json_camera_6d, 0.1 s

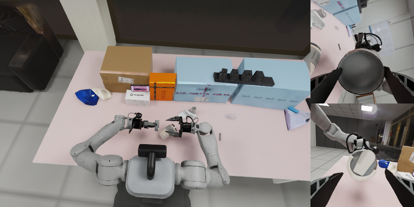R 82 156 1207, -100 -7 5, 9 -92 39, 82. L 2 153 1215, 100 8 -1, 1 -24 -97, 77. Camera 1358, 0 -50 -87
{"right": {"position": [0.082, 0.156, 1.207], "rotation": [-0.016, -0.393, -0.919, 0.087, -0.916, 0.391], "gripper": 0.082}, "left": {"position": [0.002, 0.153, 1.215], "rotation": [0.078, -0.966, 0.245, 0.010, -0.245, -0.969], "gripper": 0.077}}

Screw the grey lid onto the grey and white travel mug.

{"right": {"position": [0.076, 0.156, 1.207], "rotation": [-0.013, -0.394, -0.919, 0.062, -0.918, 0.392], "gripper": 0.082}, "left": {"position": [0.007, 0.152, 1.210], "rotation": [0.063, -0.965, 0.254, -0.013, -0.256, -0.967], "gripper": 0.036}}
